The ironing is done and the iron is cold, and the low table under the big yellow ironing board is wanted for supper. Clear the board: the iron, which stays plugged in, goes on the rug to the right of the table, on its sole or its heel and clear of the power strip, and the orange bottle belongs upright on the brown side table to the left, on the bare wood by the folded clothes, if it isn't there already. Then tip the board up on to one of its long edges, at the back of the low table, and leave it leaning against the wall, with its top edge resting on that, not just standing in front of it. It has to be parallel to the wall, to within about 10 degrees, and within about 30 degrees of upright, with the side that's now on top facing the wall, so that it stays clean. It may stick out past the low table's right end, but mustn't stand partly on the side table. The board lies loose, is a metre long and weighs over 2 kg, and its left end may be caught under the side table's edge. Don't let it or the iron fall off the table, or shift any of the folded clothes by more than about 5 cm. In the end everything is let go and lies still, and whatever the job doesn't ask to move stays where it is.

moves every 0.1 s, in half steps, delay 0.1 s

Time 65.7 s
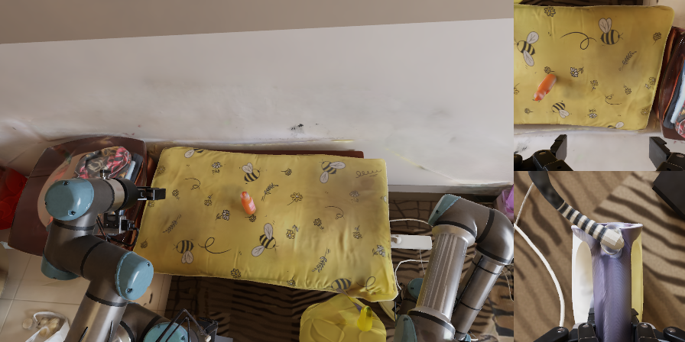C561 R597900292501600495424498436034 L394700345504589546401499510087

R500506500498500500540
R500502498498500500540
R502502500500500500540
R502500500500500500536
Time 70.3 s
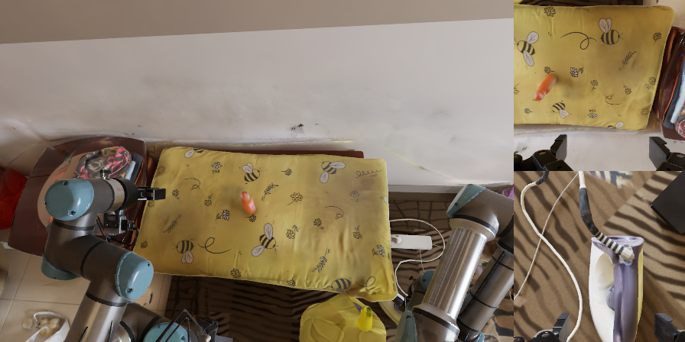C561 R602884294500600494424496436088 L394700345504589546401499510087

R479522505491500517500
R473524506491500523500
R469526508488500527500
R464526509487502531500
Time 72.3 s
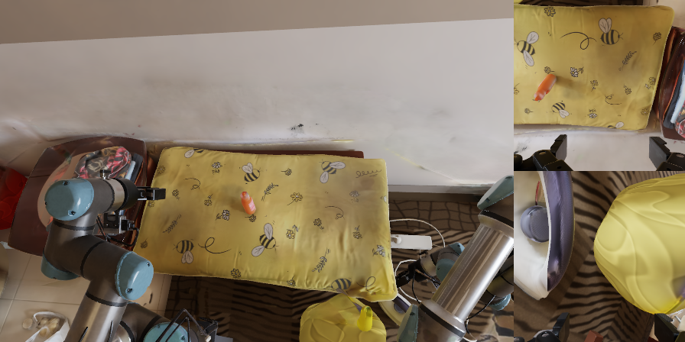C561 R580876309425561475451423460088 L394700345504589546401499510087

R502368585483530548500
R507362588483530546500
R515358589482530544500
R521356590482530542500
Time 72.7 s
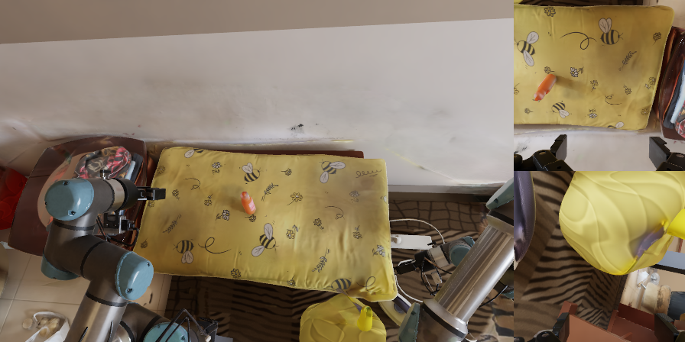C561 R579860319411542481464411472088 L394700345504589546401499510087

R525356591482530540500
R530358589482530538500
R534360588483530536500
R536364586483530532500
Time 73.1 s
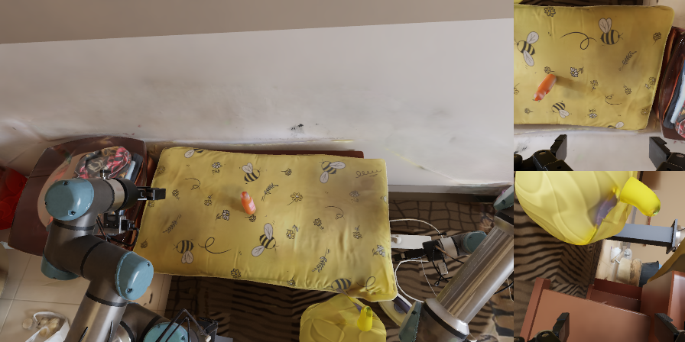C561 R582843329404525490477404483088 L394700345504589546401499510087

R539370582484528530500
R537376578486526526500
R538386572486524524500
R535394566487522522500
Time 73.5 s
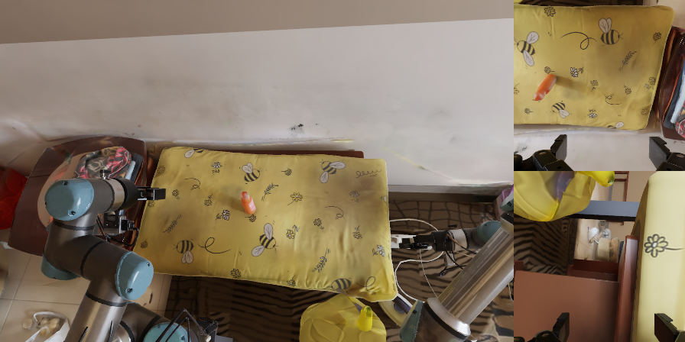C561 R586827339401512500488401492088 L394700345504589546401499510087

R534406557489520519500
R531418549489518517500
R526432542492516513500
R521446533493512509500
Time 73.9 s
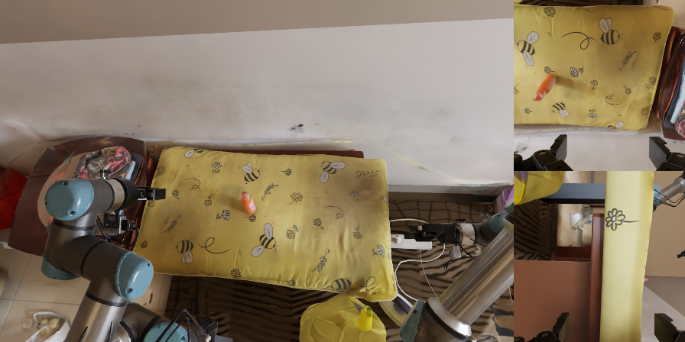C561 R590816346400503509496400497088 L394700345504589546401499510087

R517462525495508507500
R512476516497506504500
R507486509
R505492507
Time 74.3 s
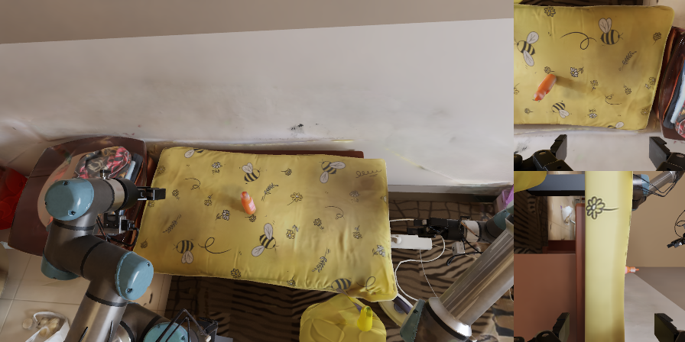C561 R592811349401500513500400500088 L394700345504589546401499510087

R503496505
R502498502
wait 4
L504502503
L510510514502502500500
L522524527502504498500
L538542546504508499500
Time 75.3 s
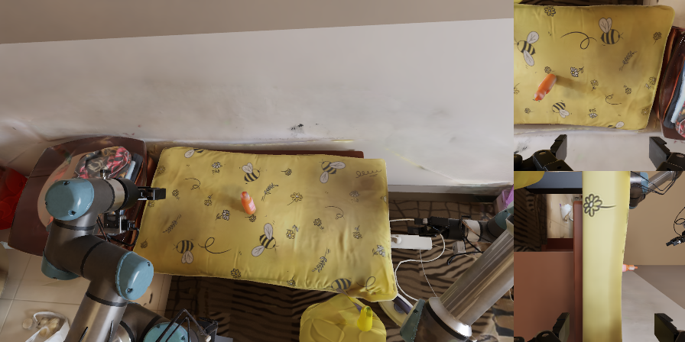C561 R592810350401500514500400500088 L395701345504589546401499511087

L552560562505512497500
L568578575507516497500
L581594582509520495500
L591612586511522495500
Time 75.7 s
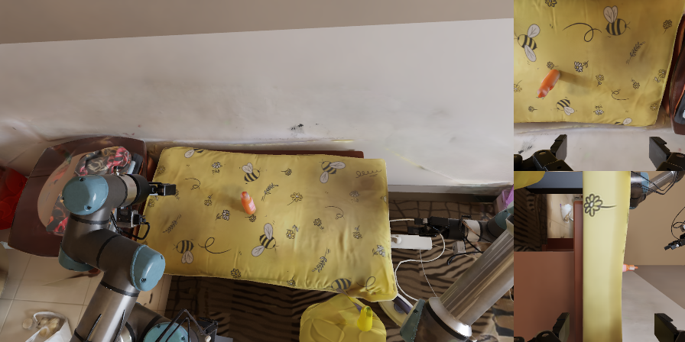C561 R592810350401500514500400500088 L400707352507588548401500515087

L599626585513524496500
L604638578513526494500
L607648568513528494500
L607654554515528494500
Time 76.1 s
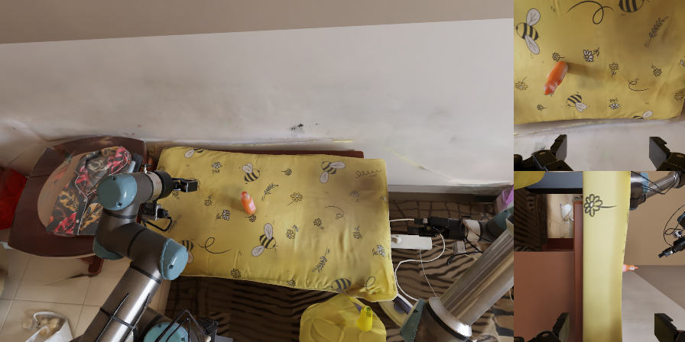C561 R592810350401500514500400500088 L412721363514585551403501524087

L603656539515530494500
L598656522515530494500
L590652505515530494500
L580646489515530492500
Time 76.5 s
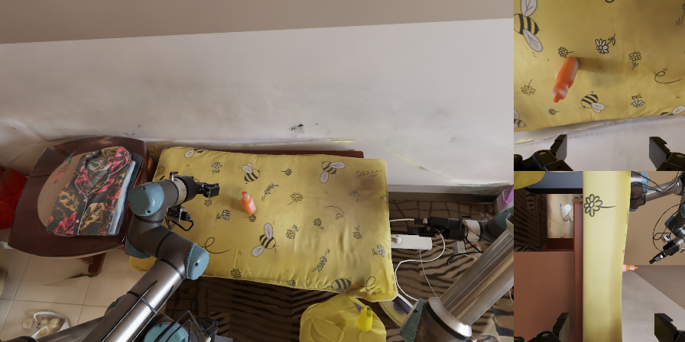C561 R592810349401500513500400500088 L424740368522581554407502536087

L570636476515530492500
L560622464515528494500
L549608455515528494500
L540594449515526494500
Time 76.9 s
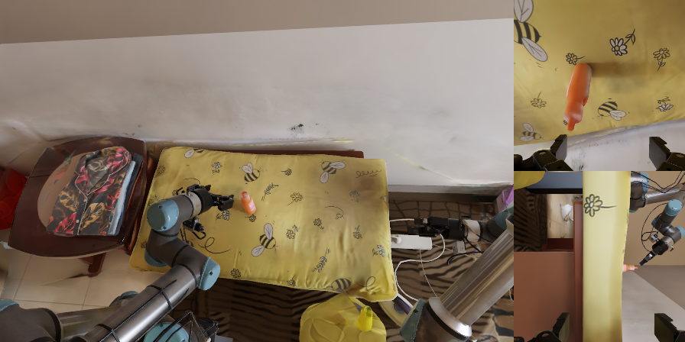C561 R592810349401500513500400500088 L433757367531577556412502547087

L532580446513522496500
L524566449511520495500
L517552452509516495500
L512538459508514497500
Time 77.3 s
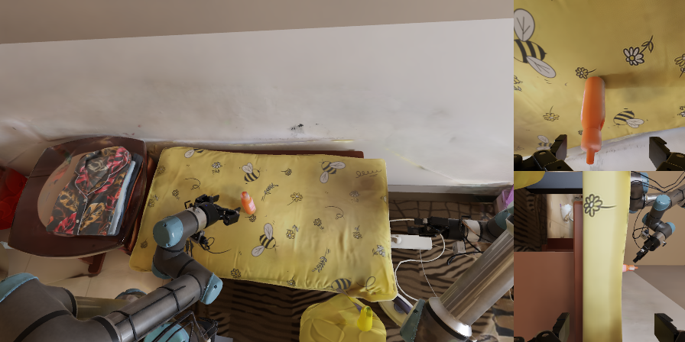C561 R592810349401500513500400500088 L438767361538573557417501556087

L509526469507510497500
L505516480504506499500
L504510488
L503506494
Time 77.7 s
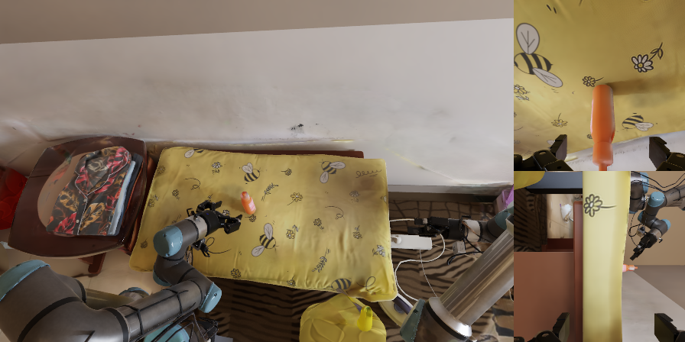C561 R592810349401500513500400500088 L439771357542571557419500559087

L501504496
hold
hold
hold
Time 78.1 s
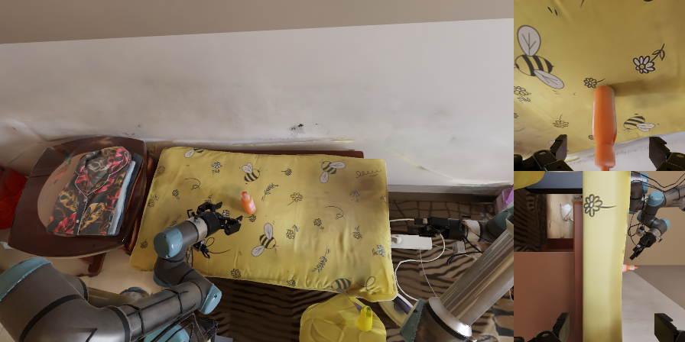C561 R592810349401500513500400500088 L439771356542571557420500560087

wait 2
L507506509
L512514516
L519520523
L519518523
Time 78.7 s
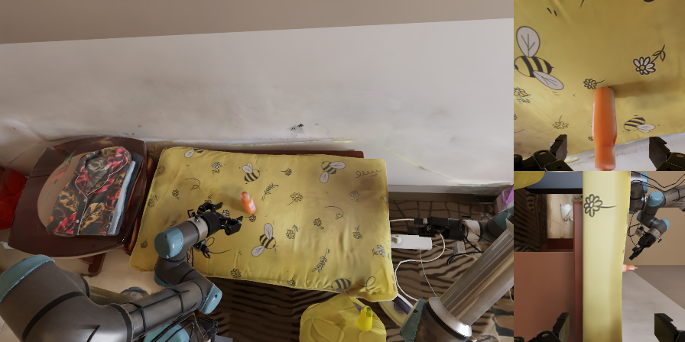C561 R592810349401500513500400500088 L439772357542571557420500560087

L521522525
L521524525
L522526527
L521524525
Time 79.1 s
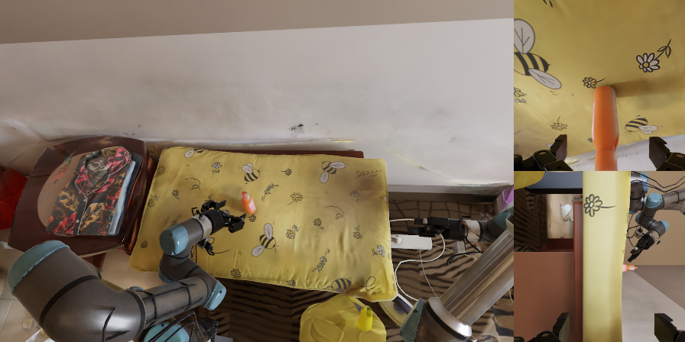C561 R592810349401500513500400500088 L442775359542571557420500560087

L521524525
L520526527
L522528527
L519524525
